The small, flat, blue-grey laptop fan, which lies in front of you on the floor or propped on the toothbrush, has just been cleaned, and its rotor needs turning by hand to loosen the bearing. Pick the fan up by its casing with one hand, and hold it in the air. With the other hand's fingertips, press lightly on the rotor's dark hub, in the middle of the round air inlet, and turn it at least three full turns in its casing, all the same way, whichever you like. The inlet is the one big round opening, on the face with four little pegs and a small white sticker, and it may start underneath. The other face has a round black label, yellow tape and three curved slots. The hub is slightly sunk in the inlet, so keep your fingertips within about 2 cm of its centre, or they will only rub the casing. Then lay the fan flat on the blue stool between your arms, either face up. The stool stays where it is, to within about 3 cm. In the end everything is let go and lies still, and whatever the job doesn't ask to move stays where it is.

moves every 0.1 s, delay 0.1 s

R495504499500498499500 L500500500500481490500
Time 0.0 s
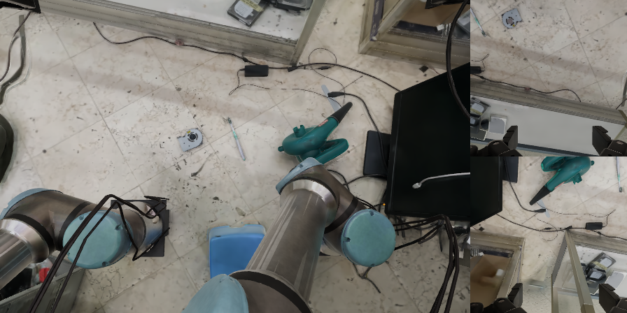C581 R585587326500587549400500501087 L412590326498588547400499497087

R490509499499495499500 L500500500501462479500
R475522497498488497500 L500500500501444470500
R462533495497481495500 L500500500502432464500
R445549492496474493500 L500500500502426460500
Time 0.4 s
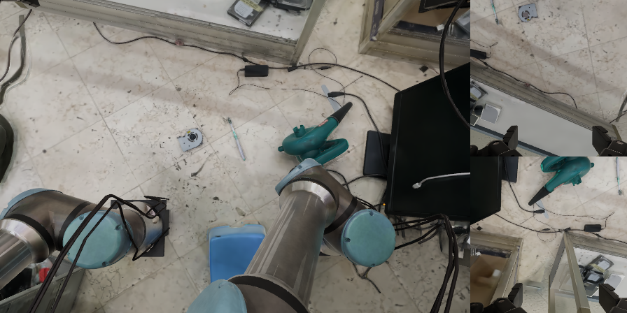C581 R582590325499588548400500496087 L412590326498588547405513472087

R432561490495469492500 L500500500502423459500
R424569488494466491500 L500500500502422458500
R419573487494464491500 L500500500502421458500
R417575487494463491500 L500500500502420457500
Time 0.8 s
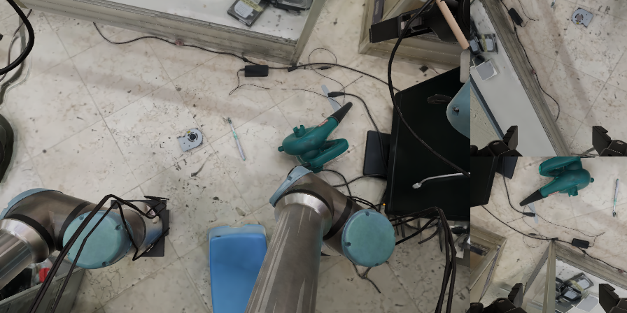C581 R567603324493590543404506473087 L412590326498588547448539424087

R417576486494463491500 L500500500502419457500
R417578486494463491500 L500500500502418456500
R417579486494463491500 L500500500502417455500
R417579486494463491500 L500500500502415455500
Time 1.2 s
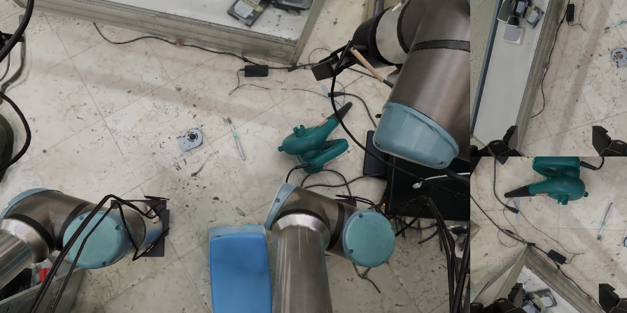C581 R547622321487593536418510444087 L412590326498588547517547413087

R417580486494463491500 L500500500502414454500
R418580486494463491500 L500500500502413454500
R418580486494463490500 L500500500502412453500
R419581485494463490500 L500500500502411453500
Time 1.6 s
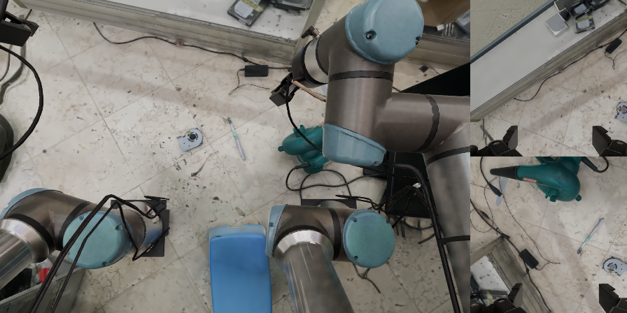C581 R527641318485595526440512421087 L412590326498588547577531445087

R419581485494463490500 L500500500503410452500
R420582485494463491500 L500499500503409451500
R421583486494463491500 L500499500503408451500
R422584486494463491500 L500499500503407450500
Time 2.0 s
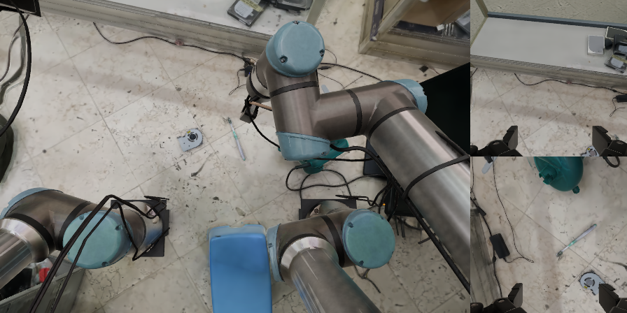C581 R508660315486598516468511406087 L412590326498588547600501503087

R422584487494463491500 L500500500502406449500
R423585487494463491500 L500500500502405449500
R424586487494463491500 L500500500502404448500
R426588488494465491500 L500500501502403448500
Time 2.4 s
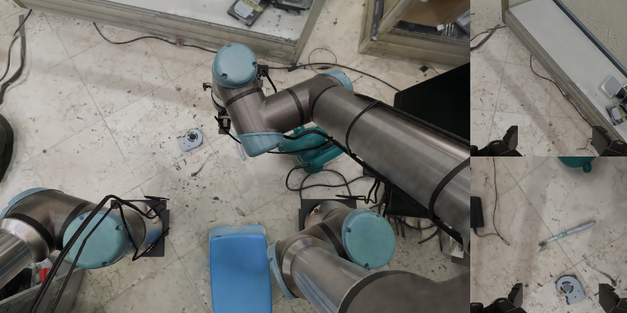C581 R489680312490599507499507400087 L412590326498588547574469560087

R427590488495467492500 L500500501502402447500
R432591489495473493500 L500499501502401447500
R437590489496477494500 L500499501503400447500
R448583491497484496500 L500499501502418456500
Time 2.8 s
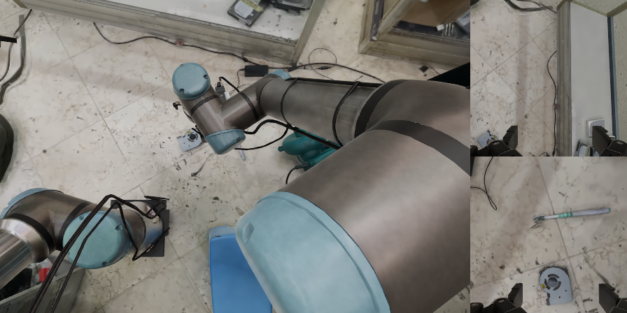C581 R472701310495600500526501403087 L412590326498588547511453588087

R458576492498489497500 L500499501502436466500
R471560494499494499500 L500499501501454476500
R482546496500496499500 L500499501501472485500
R490529498 L500499501501485492500
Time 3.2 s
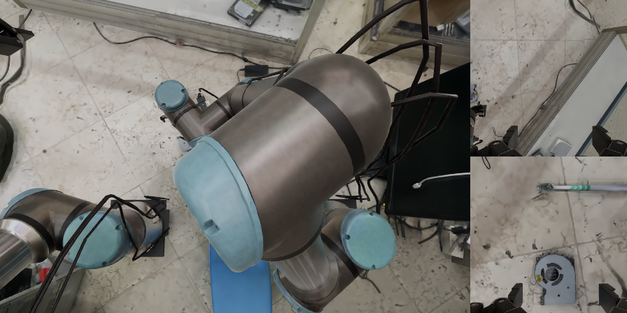C581 R461720308498600498536498407087 L412590326498588547452458577087

R494517499 L500499500500493496500
R497509500 L500499500500497498500
R498504500
R499502500
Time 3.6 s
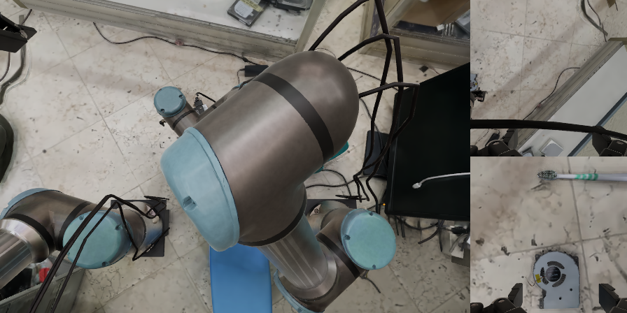C581 R459725307499600498538498407087 L412590326498588547443461572087

hold
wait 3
R500509500
R500517500
R500526500501500499500
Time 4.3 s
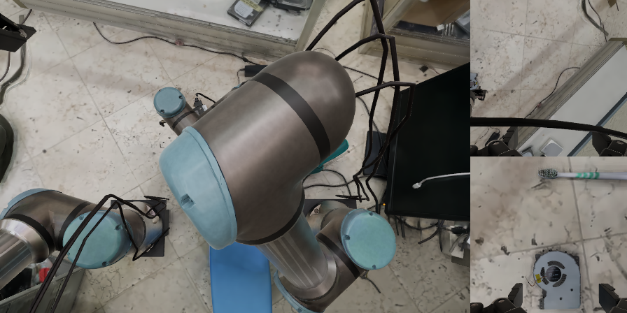C581 R459726307499600498538499407087 L412590326498588547442461572087

R501532500
R501533500
R501531500502500499500
R501526500
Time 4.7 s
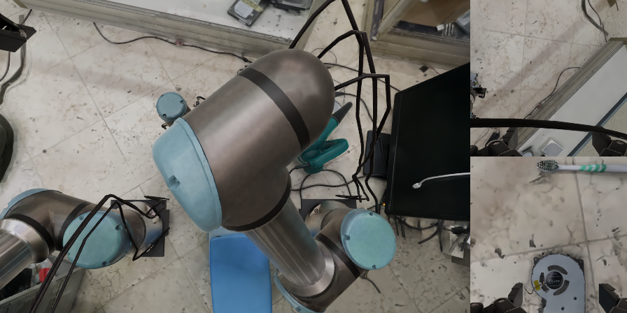C581 R459733307499600499538499407087 L412590326498588547443461572087

R500521500
R500516500
R500512500
R500508500
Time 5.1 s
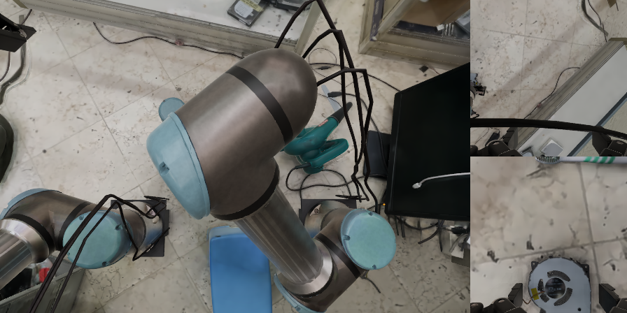C581 R459738307500600500538500407087 L412590326498588547443461572087

R500505500
R500503500
hold
hold
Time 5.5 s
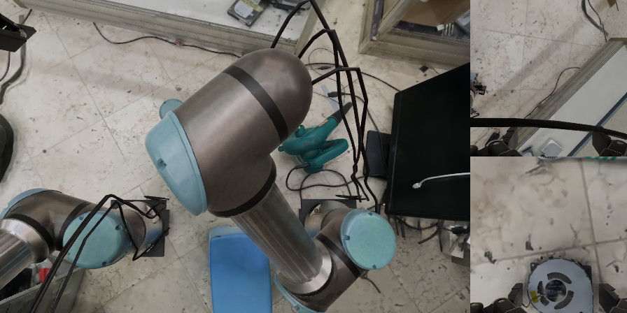C581 R459740307500600500538500407087 L412590326498588547442461572087

hold
hold
hold
R500499500500500500460
R500499500500500500460
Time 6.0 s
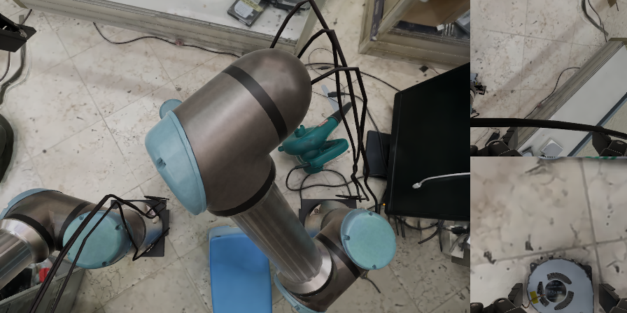C581 R459740307500600500538500407087 L412590326498588547442461572087

R500499500500500500460
hold
R500499500500500500460
R501497499500500500460
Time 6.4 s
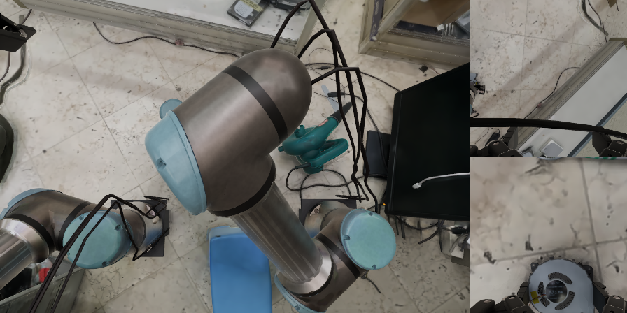C581 R459740307500600500538500407073 L412590326498588547442461572087

R501498500500500500460
R500498500500500500460
hold
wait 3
R501492500499500501490 L500500500500500500460
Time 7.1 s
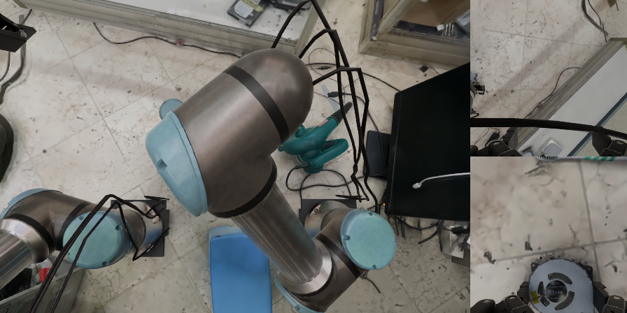C581 R459740307500600500538500407073 L412590326498588547443461572087

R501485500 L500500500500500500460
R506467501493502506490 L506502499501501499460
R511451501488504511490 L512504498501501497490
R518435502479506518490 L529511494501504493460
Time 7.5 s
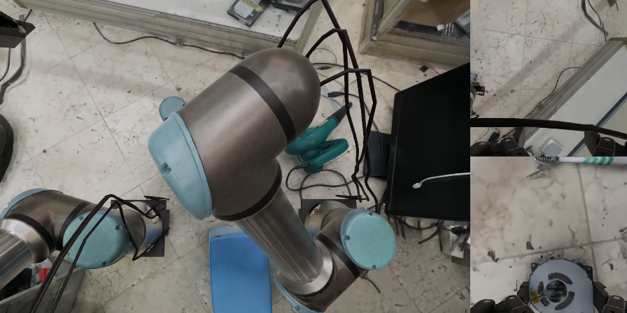C581 R460736307498600498537499407073 L413590326498588547443461572065

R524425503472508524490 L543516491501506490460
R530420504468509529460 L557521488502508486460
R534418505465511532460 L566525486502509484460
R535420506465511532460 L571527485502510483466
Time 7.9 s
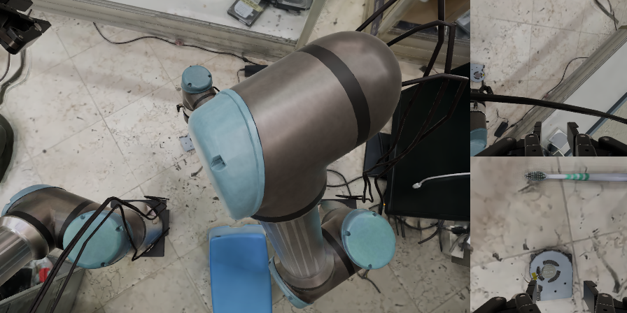C581 R465719308481596478533485407054 L422593324507587548443464574026

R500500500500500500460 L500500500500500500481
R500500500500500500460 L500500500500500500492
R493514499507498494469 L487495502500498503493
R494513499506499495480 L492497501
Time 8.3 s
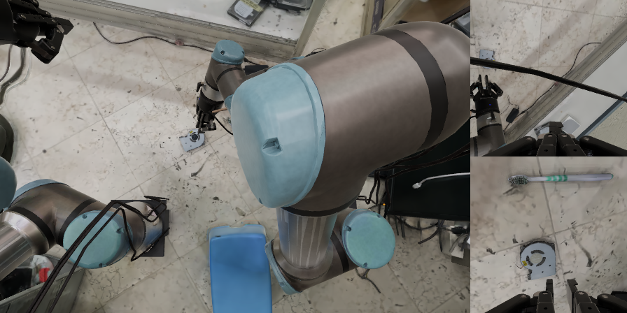C581 R470710308467588465532475409016 L429596323515586549443467576000

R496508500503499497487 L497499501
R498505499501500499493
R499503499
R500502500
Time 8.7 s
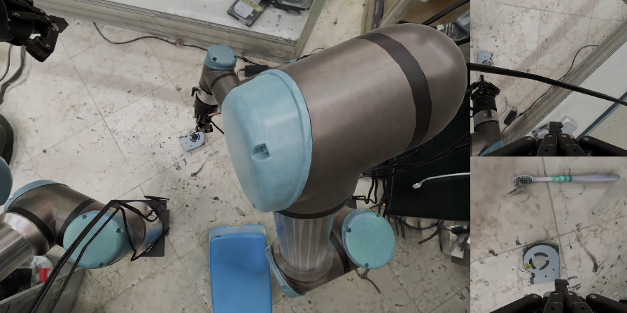C581 R468712308470590468532478408000 L428596323513586549443466575000

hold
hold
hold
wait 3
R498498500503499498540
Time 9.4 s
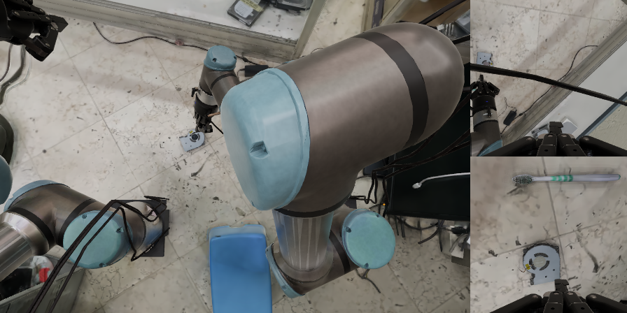C581 R468712308470590468532478408000 L428596323513586549443466575000

R496496499506499495540
R492501498510498492540
R488506497513497489540
R486512497515497488540
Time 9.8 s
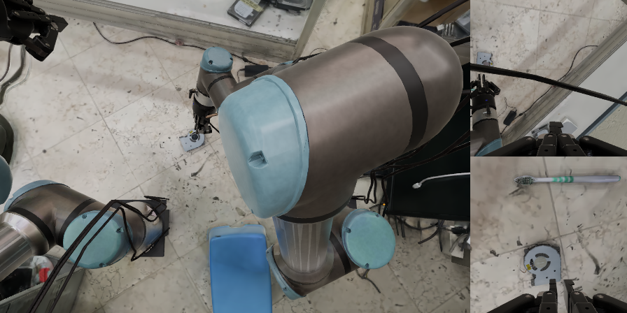C581 R468712308474592471532480407019 L428596323513586549443466575000

R485516497516496487540
R486520497517496486540
R486522498517496486540
R488524498517497486538
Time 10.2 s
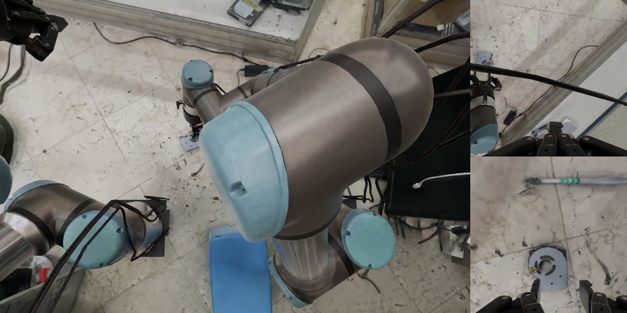C581 R464716307485597482533488406056 L428596323513586549443466575000

R489525498517497487525
R491522499513498490511
R493519499510498493507
R495513500506499496500
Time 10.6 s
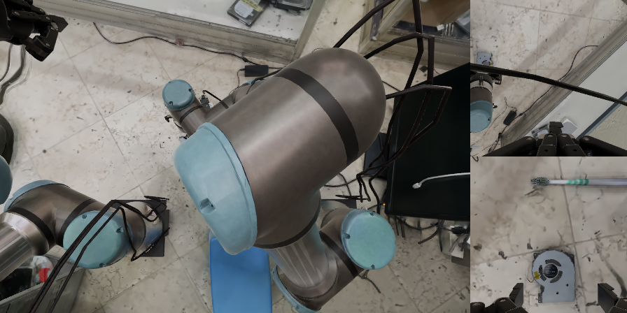C581 R462722307496600495535497406086 L428596323513586549443466575000

R497508500503499497500
R498504500
R499502500
hold
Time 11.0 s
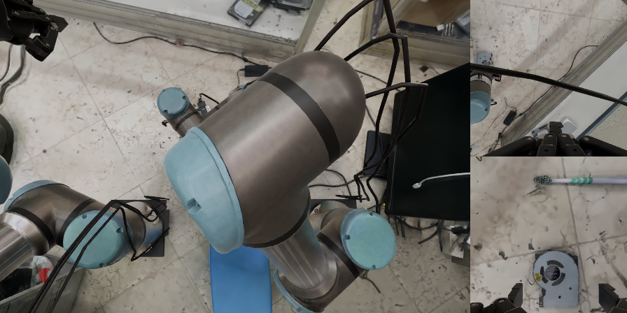C581 R461724307498600498536499407087 L428596323513586549443466575000

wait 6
R500511501
R500521501501500500500
R500530502
R500535502502500499500
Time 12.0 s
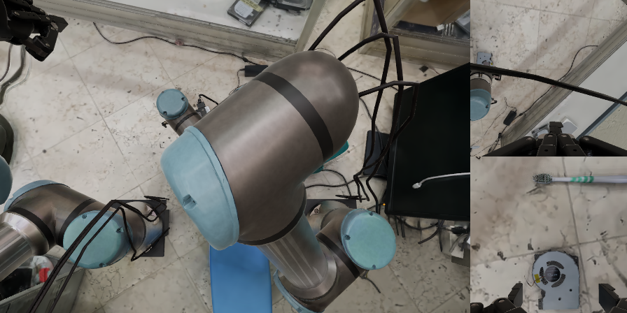C581 R461727307499600499536499407087 L428596323513586549443466575000

R500535502
R500533502
R500527501
R500522501
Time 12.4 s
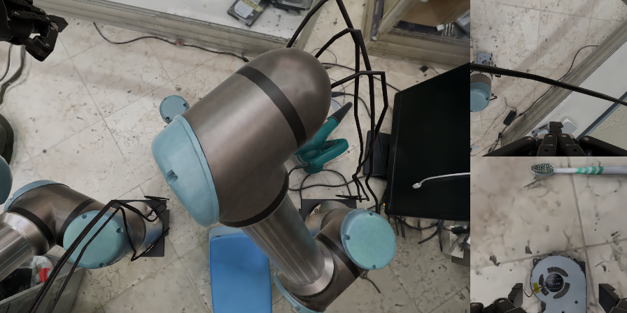C581 R461735307500600500536500407087 L428596323513586549443466575000

R500516501
R500511501
R500508500
R500505500
